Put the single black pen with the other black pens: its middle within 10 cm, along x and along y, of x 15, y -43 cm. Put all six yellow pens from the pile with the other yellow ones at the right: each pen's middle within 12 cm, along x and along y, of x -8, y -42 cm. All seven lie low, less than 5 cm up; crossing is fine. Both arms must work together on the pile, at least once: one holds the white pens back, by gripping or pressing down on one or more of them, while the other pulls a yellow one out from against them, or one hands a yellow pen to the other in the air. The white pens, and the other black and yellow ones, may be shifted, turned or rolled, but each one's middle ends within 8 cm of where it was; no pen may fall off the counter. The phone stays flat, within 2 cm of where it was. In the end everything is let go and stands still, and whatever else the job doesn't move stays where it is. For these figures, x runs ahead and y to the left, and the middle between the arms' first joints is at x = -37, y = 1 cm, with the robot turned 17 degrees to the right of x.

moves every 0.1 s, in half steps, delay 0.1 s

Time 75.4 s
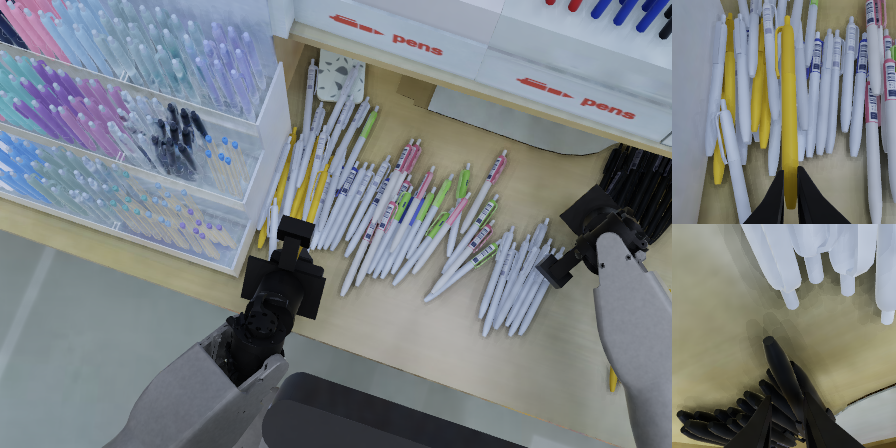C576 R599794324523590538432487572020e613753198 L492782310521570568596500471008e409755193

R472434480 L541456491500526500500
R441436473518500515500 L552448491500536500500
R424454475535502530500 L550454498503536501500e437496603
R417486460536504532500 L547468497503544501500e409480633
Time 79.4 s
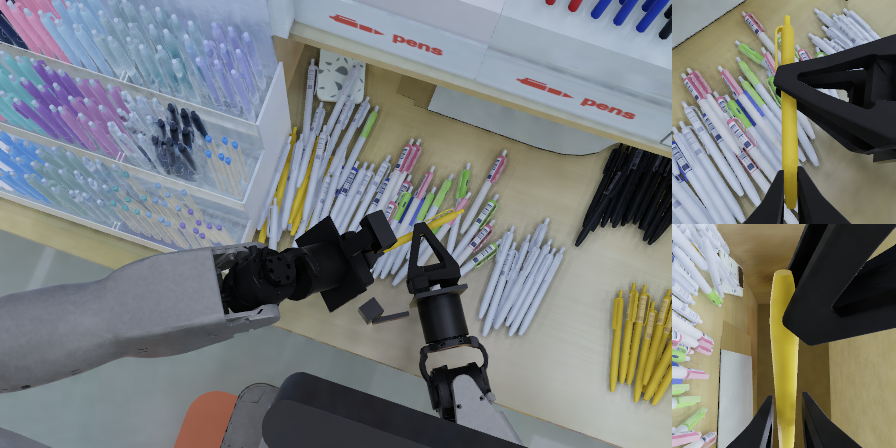C576 R532769316479499598500400499013e573763158 L518769306565570531544500410008e379734259

R495502497500498500494
R495500497501498502495
R495500497501498502495
R495500497500498500495
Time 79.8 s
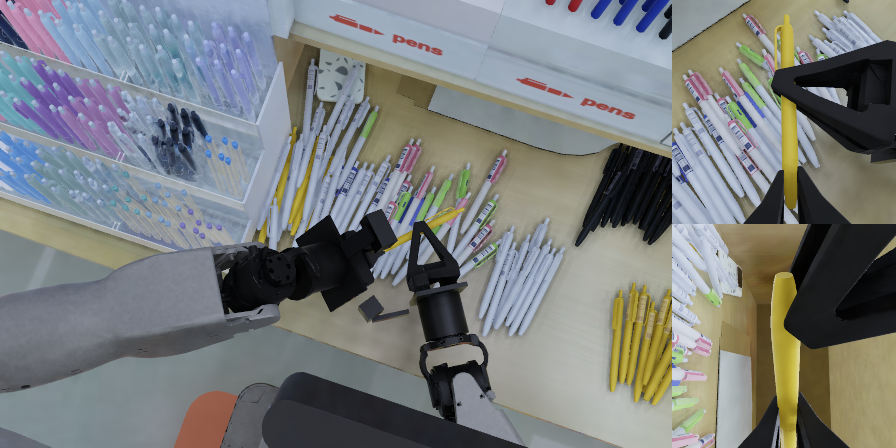C576 R532770316479499598500400499010e573763158 L518769306565570531544500410008e379734259

R497500497500500500505
hold
hold
hold
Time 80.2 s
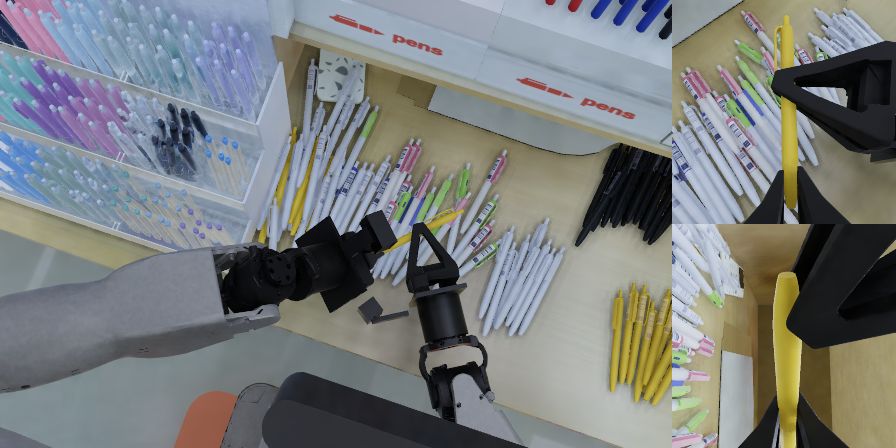C576 R531770316479500598500400500010e573763158 L518769306564570531543499410008e379734259

hold
L501500502500500500518
L501500502500500500518
L500500500500500500512
hold
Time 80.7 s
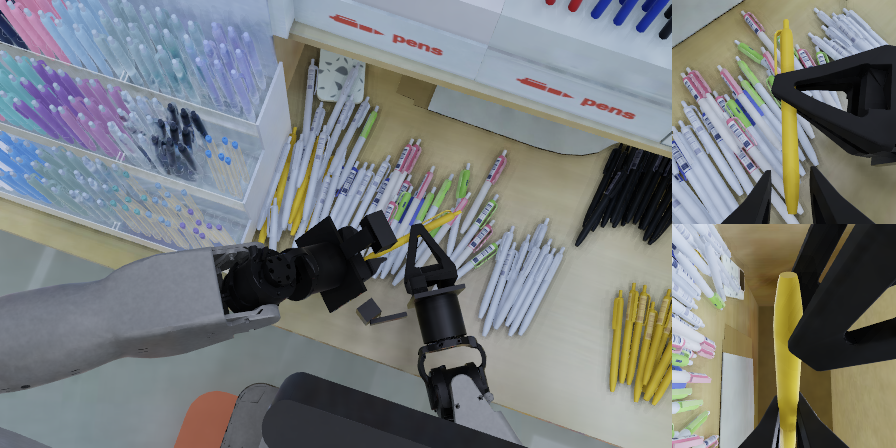C576 R531770315478500598500400500010e573763158 L518769306564570531543499410025e378733259

R503498503
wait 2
L472484492500494500500
L444466485501486502500
R523506488489492487500 L432490487499470504500
R530508484485490482500 L461512485497478505500e477480482
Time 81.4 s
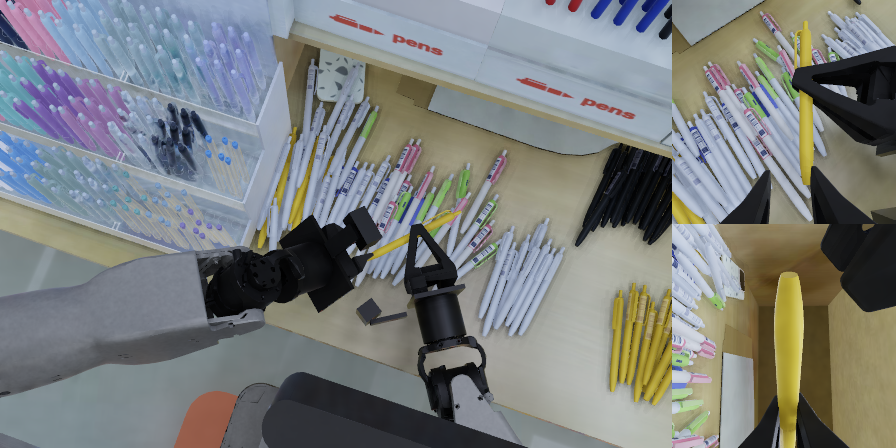C576 R530771315477503597499400503010e576762157 L509764307559570540553503416025e374730256

R549508475482484472500 L468530485495472504500e492500475
R542510482486488477500 L480512498498482501500
R544510475483484474500 L469512508501472502500
R536508482485488480500 L480514498498480501500
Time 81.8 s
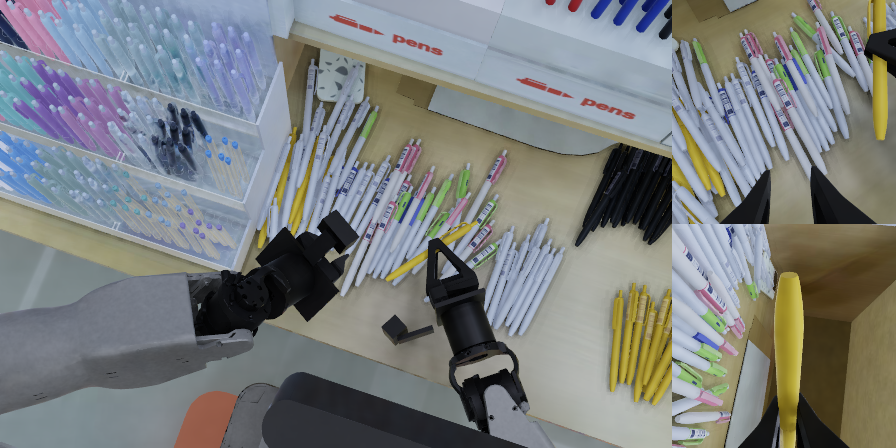C576 R539774310470520593482403515010e589758155 L503768307550572549567503426025e372729251

R546504479483484474500 L472526492497472503500
R537506484487488479500 L483516493498480501500
R547508478482484472500 L473522494496472501500
R539508483484488478500 L480516496498480501500
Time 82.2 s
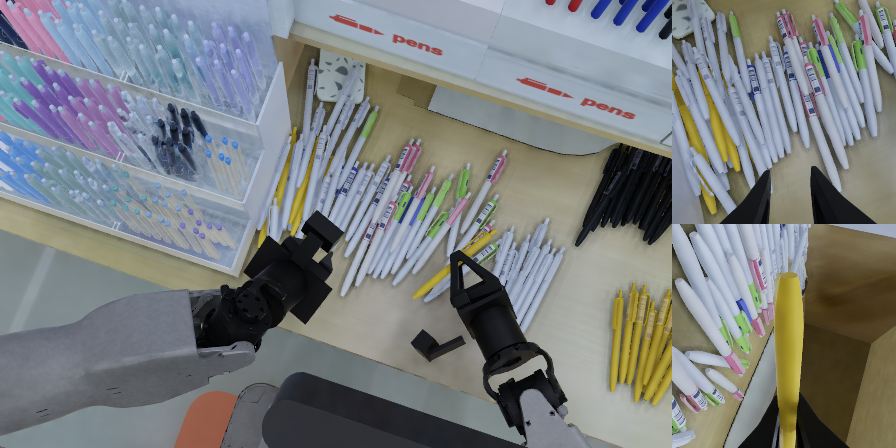C576 R546776306466536587464410524010e601752156 L498772307540573556579504439025e373733245

R551506475480484471500 L470522499499472503500
R569514467472480461500 L466528499499460503496
R580516461468474454500 L460536499497450503500e595598323
R591512463468474454500 L459550497496450501500e625604286
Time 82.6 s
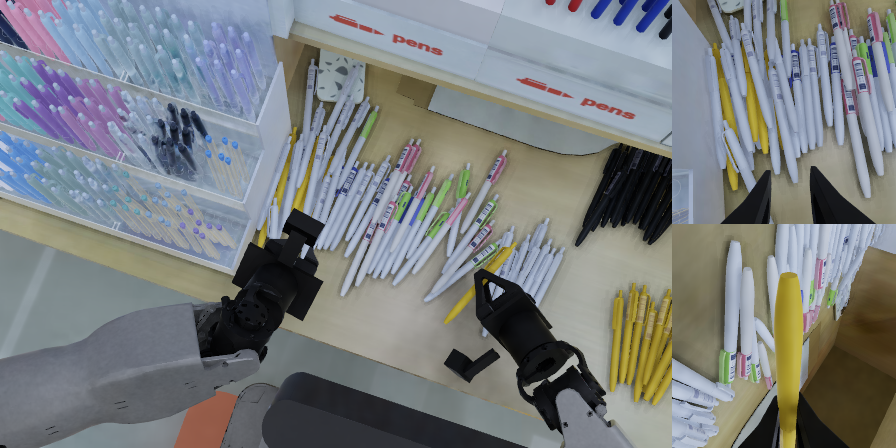C576 R557780298466560572440427533010e616744158 L492774309525572565590506457021e378739234

R585510465468474454500 L441566501495442504500e653598268
R583512464468474454500 L433594508496436506500e679594264
R584510466470474455500 L425618510494428506500e698586272
R581512465468474456500 L431624508494438506500e685570297
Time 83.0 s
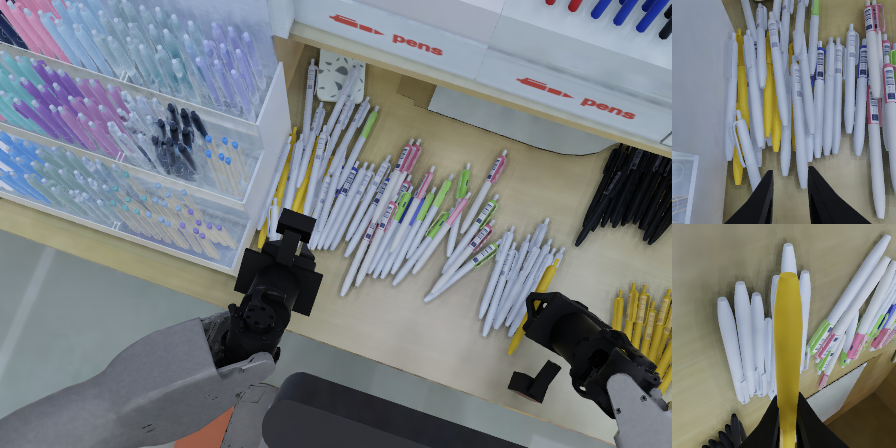C576 R574783291478584550415458534010e631733165 L490779311516571568596506472021e390749216

R583514464467474456500 L439630506492448507500e670554321
R581520471472478459500 L449612498491460505500e654542343
R578528476474480460500 L459592490491468505500e636530364
R570552477484488478500e534458518 L468572487493476504500e618520385
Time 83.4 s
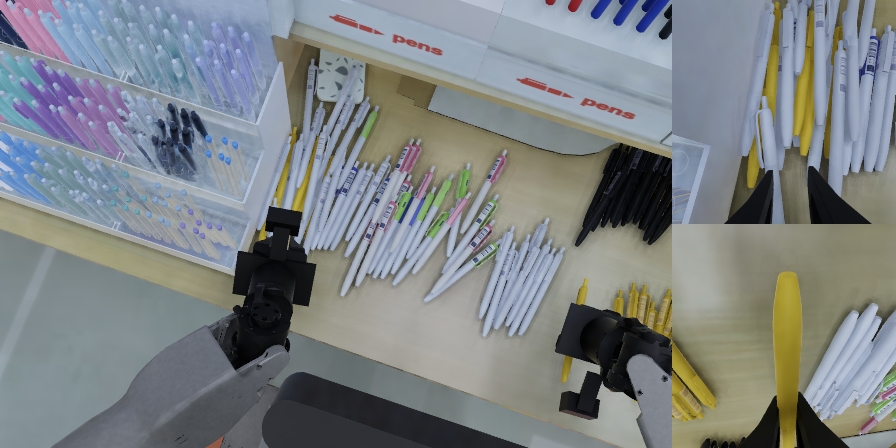C576 R589787283499596527403492523010e638726170 L484788314503572570599508487021e405755201

R562568484496496493500e534452501 L480552485492484503500e598512408
R555550488 L491534484494490500500e577506432
R536524501500504494500 L497516486496496499500e552502453
R503510501501502502514 L501506491497498499495
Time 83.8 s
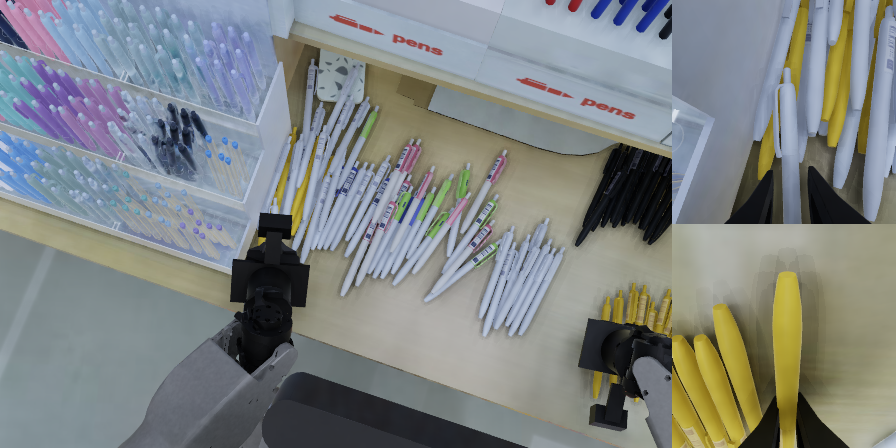C576 R598797280503597525402497521010e642721171 L482795312498574568599508494021e418757189

R497504503501500502507e504494507 L499502496500500500495
Re506492506 L496502499500500500490
L496502499498500501492
R504502501 L497502499500500500493
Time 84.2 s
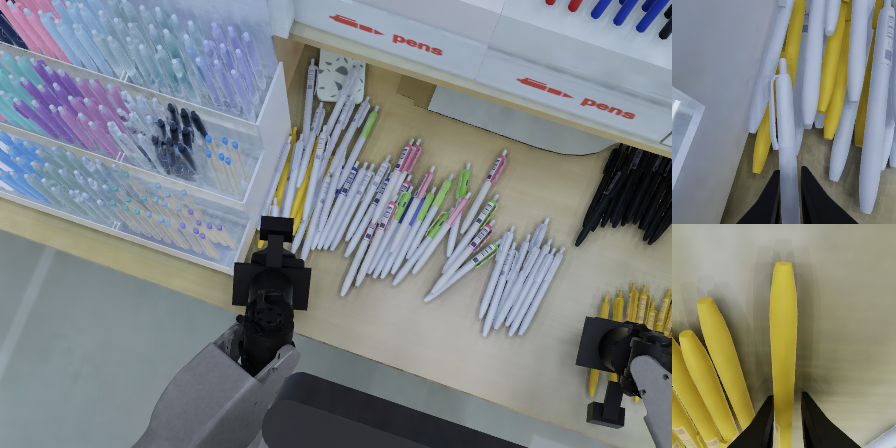C576 R597797281502597525402496521017e643721172 L482795312498574568599509494010e420757187

R503502501 L499500498500500500495
L501502497500500500495
L500500500500500500495
R496464501 L501500485500498500505
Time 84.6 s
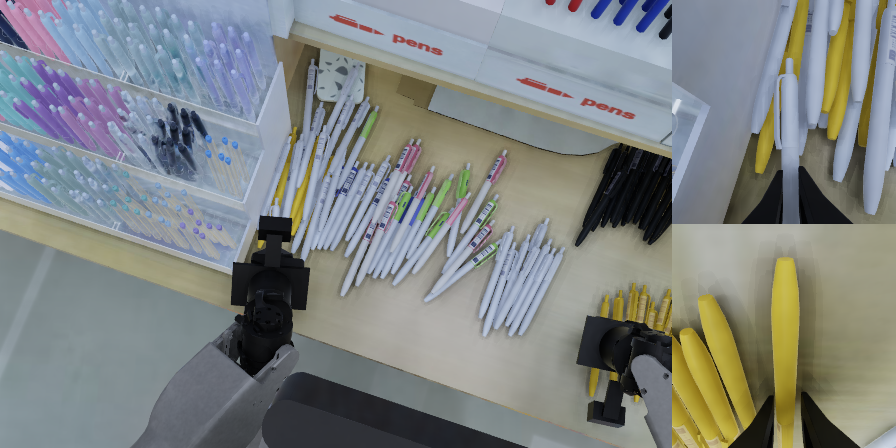C576 R597798281502597525402496521017e643720172 L482795312498574568599508494010e420757186

R488426502 L501500470
R446432508504498505500 L501502460498496501500
R412454521508498510500e490524527 L503502457e537482439
R383480522509500514500e473552534 L504500461499496498500e546480434
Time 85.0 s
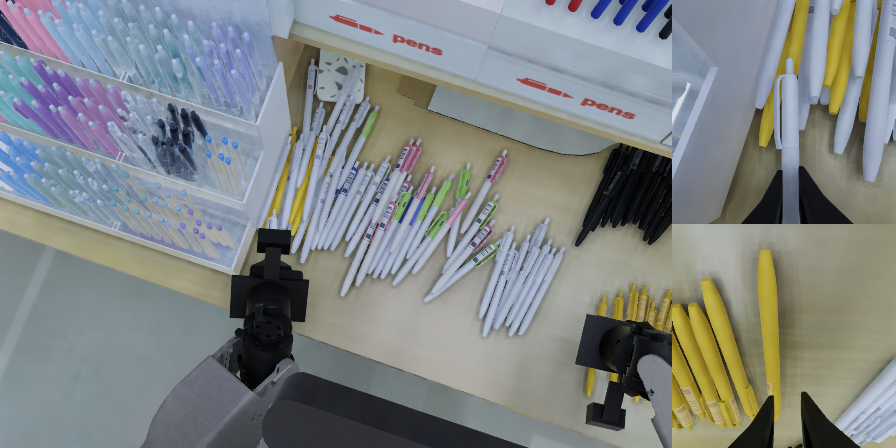C576 R591788281501597526403494523017e643721174 L481795307496573568599510495010e421754181

R372488520508498516500 L506502456499494496500
R375482525509498514500 L504502473499496498514
R379486521509500514500 L497498492500500500511e522494478
R374486521507498515500 L498498501500500500507e530498482
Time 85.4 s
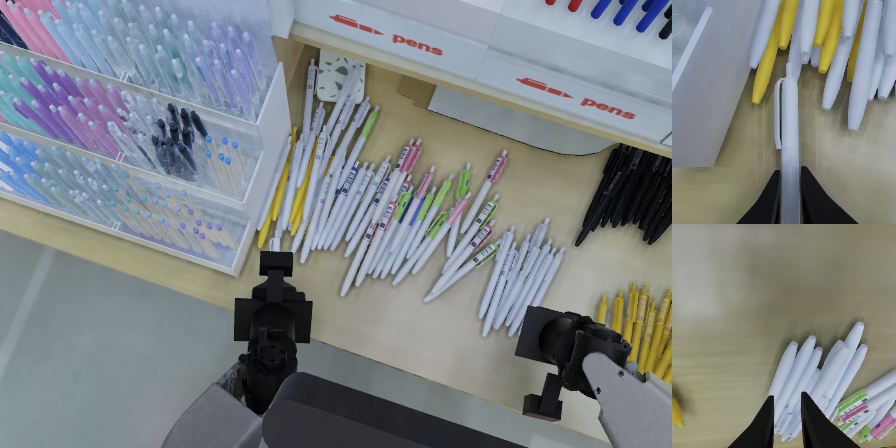C576 R570787284492595529404485522017e636731179 L482796301496574567600508497016e426751173

R376486520507498515500
R379484528509500514500 L505502496
R380484527509500514500
R378484532507498515500 L496462493e520492479
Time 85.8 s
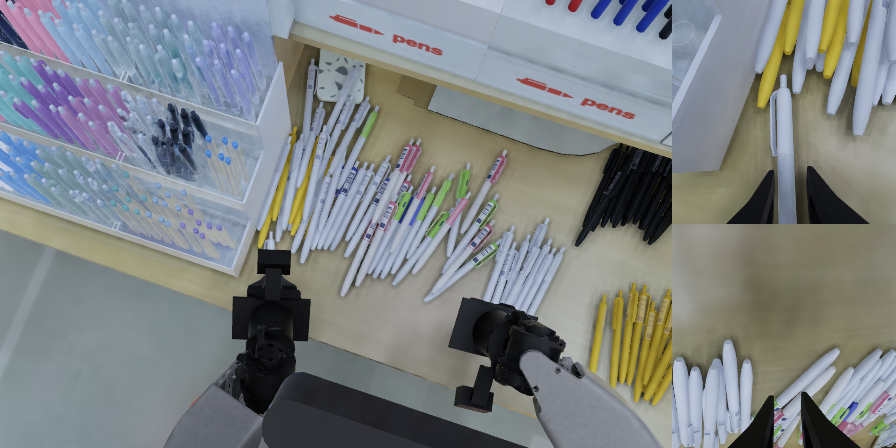C576 R543785288482592534406474521017e621746187 L482795301496574567600508498020e429751170

R380486538506498513500 L487426487e525484466
R389488547507500508500 L477414487505510496500
R422488537506500504500 L482454491503510497500
R424488538 L466462494504518499500
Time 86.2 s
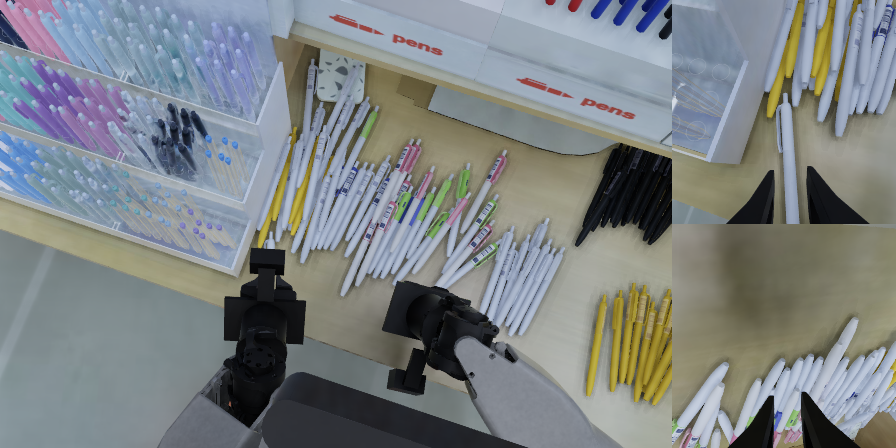C576 R522783295475590536408467519017e607757195 L479781299501572569600506492020e426748167

R448494528 L478480497502514499500
R434492543503502501500 L466464499507524496500e375458523
R441490532 L475478500505518496500e391466528
R418488544503498503500 L458466499509532495500e340432538
